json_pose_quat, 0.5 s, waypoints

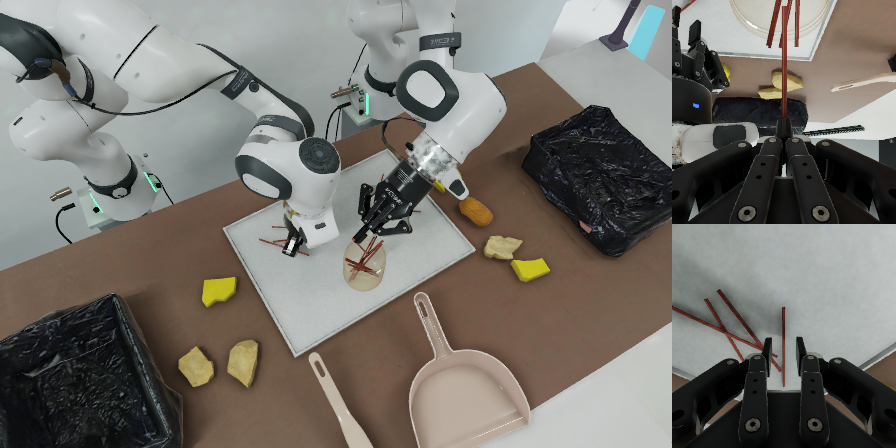R 416 -82 40, -13 -13 -98, 68 -73 0, 27. L 547 2 210, 13 -78 -61, 99 17 -1, 2. Camera 906 -237 961, -46 24 -85, 46 89 0
{"right": {"position": [0.416, -0.082, 0.040], "rotation": [0.034, 0.926, 0.366, -0.086], "gripper": 0.027}, "left": {"position": [0.547, 0.002, 0.210], "rotation": [0.333, 0.578, 0.687, -0.287], "gripper": 0.002}}

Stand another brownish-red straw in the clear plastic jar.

{"right": {"position": [0.420, -0.074, 0.020], "rotation": [0.033, 0.928, 0.362, -0.083]}, "left": {"position": [0.552, 0.013, 0.152], "rotation": [0.335, 0.581, 0.683, -0.289], "gripper": 0.000}}
